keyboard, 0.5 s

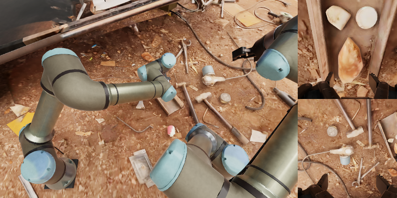R 405 510 509, -1 89 46, -100 -1 -1, 88. L 29 876 695, -23 91 35, -84 -1 -53, 68. Camera 936, 0 86 52, 100 0 0

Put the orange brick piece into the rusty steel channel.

R> d2 f2 L> r7 z19
